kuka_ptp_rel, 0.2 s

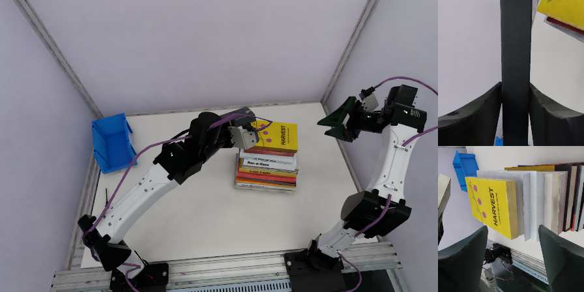R joints -31 98 113 -77 -52 13, 354 -352 341, 65 54 -54, -16 -60 -78, 56. L joints -50 95 105 -32 -12 54, 361 -22 370, 74 -56 -38, -57 -22 -79, 25. Camera -101 14 976, 54 -2 -84, -7 -100 -2

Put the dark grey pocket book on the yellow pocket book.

R: PTP_REL {A1 0.00, A2 0.00, A3 0.00, A4 0.08, A5 0.00, A6 0.00}
L: PTP_REL {A1 -2.33, A2 1.97, A3 0.50, A4 2.92, A5 0.51, A6 3.97}
L: GRIP(0.0)
